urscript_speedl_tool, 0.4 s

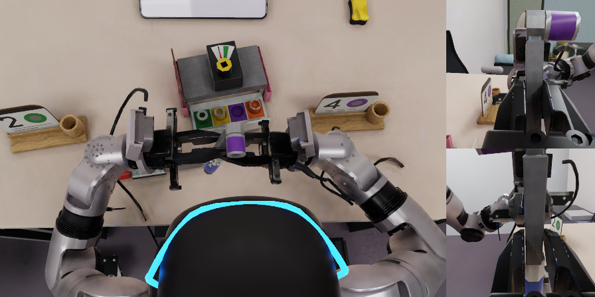R 3 488 153, -98 -21 -5, -5 2 100, 14. L -5 462 153, 98 -17 5, 5 -2 -100, 14. Camera 671, 0 95 30, 100 0 0

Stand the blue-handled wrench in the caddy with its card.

speedl(in_tool([-0.003, -0.002, 0.002, 0.02, 0.00, 0.00]), a=5) # right
rq_move(255) # right
speedl(in_tool([0.000, 0.000, 0.000, 0.00, 0.00, 0.00]), a=5) # left
rq_move(138) # left
